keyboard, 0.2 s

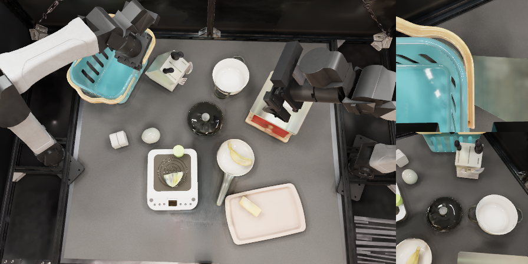R 183 719 268, -65 70 30, 43 0 90, 73. L -185 830 403, 13 95 29, 91 0 -42, 11. Camera 956, 0 97 24, 100 0 0

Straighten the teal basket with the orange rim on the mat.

L> a4 w10 q6 x11
